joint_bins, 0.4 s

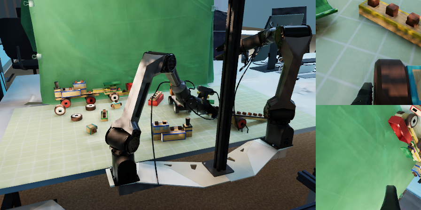R joints -22 78 -60 72 57 48, 378 -259 285, 73 55 -40, -66 45 -60, 51. L joints -57 123 -67 24 -24 -16, 271 -183 36, 32 -81 -49, -93 -37 0, 75. Camera -689 424 499, 88 -31 -36, -33 -94 0

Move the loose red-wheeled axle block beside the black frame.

128 128 128 128 128 128 132 128 133 128 124 123 131 162
